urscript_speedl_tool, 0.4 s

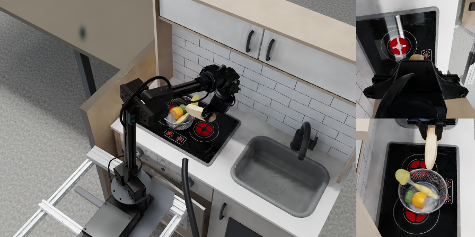R 85 889 688, -26 97 0, -63 -17 -76, 23. Camera 1007, 0 80 60, 100 0 0

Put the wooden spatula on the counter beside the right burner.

speedl(in_tool([0.105, -0.029, 0.015, 0.16, -0.29, -0.14]), a=5)
rq_move(255)
